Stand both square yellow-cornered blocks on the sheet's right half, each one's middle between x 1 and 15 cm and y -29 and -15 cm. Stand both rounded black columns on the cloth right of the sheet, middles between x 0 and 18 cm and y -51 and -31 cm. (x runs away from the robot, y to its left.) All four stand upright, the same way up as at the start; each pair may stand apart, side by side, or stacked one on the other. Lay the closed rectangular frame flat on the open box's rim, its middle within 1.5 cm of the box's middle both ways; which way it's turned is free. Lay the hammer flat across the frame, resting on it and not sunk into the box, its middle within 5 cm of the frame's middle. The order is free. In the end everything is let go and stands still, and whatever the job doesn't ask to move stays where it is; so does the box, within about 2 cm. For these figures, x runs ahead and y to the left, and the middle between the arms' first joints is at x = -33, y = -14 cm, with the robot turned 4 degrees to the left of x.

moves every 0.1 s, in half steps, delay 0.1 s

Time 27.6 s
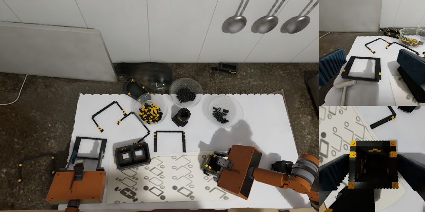C568 R549688268455586525548500588072e640657208 L432675276497538592600502502088e433668131

hold
R502490499499500498506
R503480498499500498506
R503476501501500502507
R502476499501500502505
R503476501500502500507
R503474501500502500506
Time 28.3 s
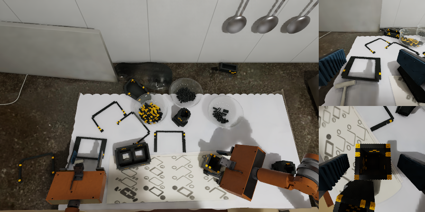C568 R550683267455586525548500587083e640656210 L432675276497538592600502502088e433668131

R503474501
R501476502
R499476503
R499476503
R501486502
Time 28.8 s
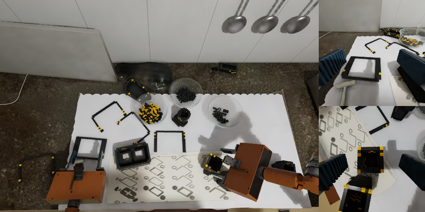C568 R552677268456586525549500587087e640654213 L432675276497538592600502502088e433668131

R501496502
hold
hold
R491498515501502502500e491498505
R469494557502510508500e471496513
R445492602506520513500e446492524
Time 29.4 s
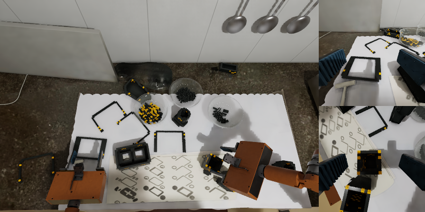C568 R550675271455585526551500586087e637653214 L432675276497538592600502502088e433668131

R431494632509528515500e426486529
R423496639509528515500e416482531
R427504629507526512500e414478527
R434506606508522509500e420476523
R448508576508514505500e438480514
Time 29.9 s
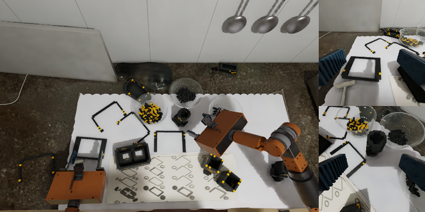C568 R532675306453576545570501571087e619649221 L432675276497538592600502502088e433668131

R468506543504508502500e460488508
R487500513e485496502
hold
hold
hold
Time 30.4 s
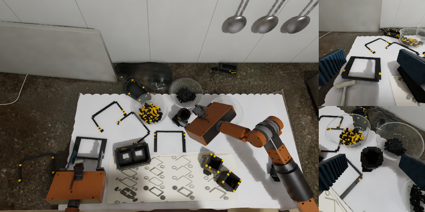C568 R527676314455574550574500567087e610646223 L432675276497538592600502502088e433668131

hold
R498504501500514500500
R494506501500530500500
R490506499500532500496
R489506497501532502500
R490506499501534502495
R489506497500532500500
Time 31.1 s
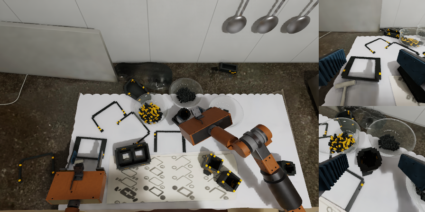C568 R526677316470573561590500543084e602647219 L432675276497538592600502502088e433668131

R489504497500532500500
R490504499500532500500
R489506497498532501494
R490506499500532500494
R489504502500530500495
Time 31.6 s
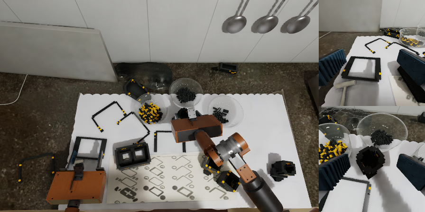C568 R525679316491574567599500512078e590645217 L432675276497538592600502502088e433668131

R491506501500528500500
R493512504500514500500
R493518507
R499522510
R501522509
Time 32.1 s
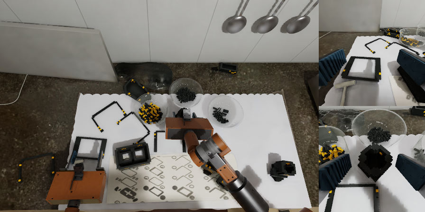C568 R523683317501574568600500497075e581640217 L432675276497538592600502502088e433668131

R501522509
R502522511
R501512506500500500460
R500502500500500500460
R500500500500500500460
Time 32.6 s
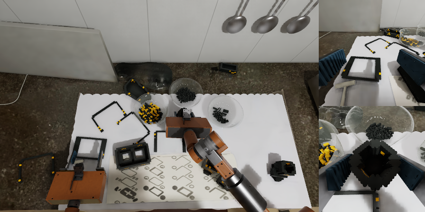C568 R524688319502574567600500497063e581640217 L432675276497538592600502502088e433668131

R500500500500500500460
R500500500500500500460
R500500500500500500460
R501490497
R500480493
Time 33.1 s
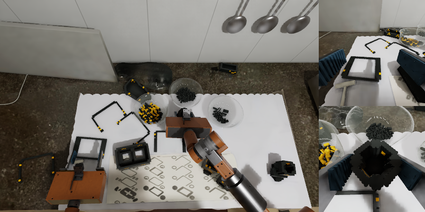C568 R524687319502574567600500497062e581640217 L432675276497538592600502502088e433668131

R499476491
R500476493
R500476493
R501478490
R504478491
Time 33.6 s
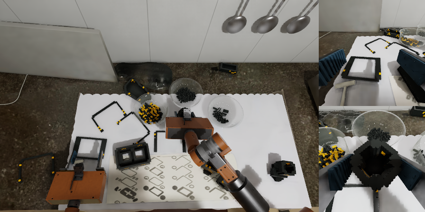C568 R523681316502574568600500497062e581640217 L432675276497538592600502502088e433668131

R505478490
R505478490
R505478490
R504478491e510500508
R504478491e510500508
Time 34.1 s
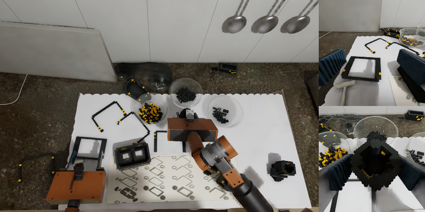C568 R524675313501574567600500497062e582641216 L432675276497538592600502502088e433668131

R505476490
R505478490
R501488494
hold
hold
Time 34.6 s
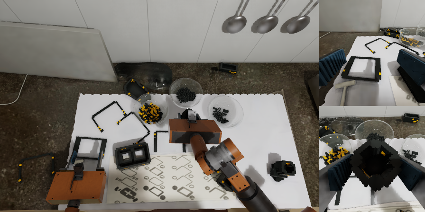C568 R525670311501574567600501497062e584642217 L432675276497538592600502502088e433668131

hold
R503502498e502504496
R510512489495496503490e512516488
R522522475488490507490e523530476
R537528465486486511490e535544465
R555530459485484514490e543552452
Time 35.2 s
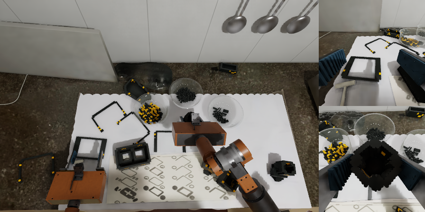C568 R528673307495577563600504503062e587646213 L432675276497538592600502502088e433668131

R576530456487484513490e549558442
R594526451491482512490e556560430
R610520449497482511490e562558422
R627514447503484505490e563554415
R637508444509484499490e563546412
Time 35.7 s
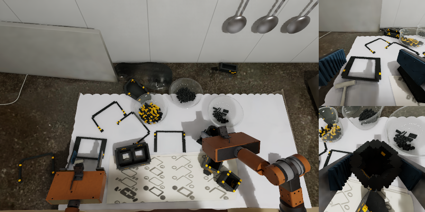C568 R552678295476580555597515520062e601661196 L432675276497538592600502502088e433668131

R637500440511486495490e562538410
R634494439514488492490e558530415
R619494441514488489490e552522421
R597490447510490487490e543514436
R571490459507494489490e533508454
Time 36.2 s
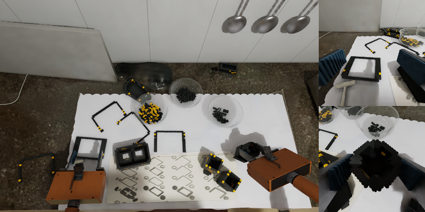C568 R585677279473575560593506535062e616670174 L432675276497538592600502502088e433668131

R542494477506498494490e519504470
R515500491e506502487
hold
hold
hold
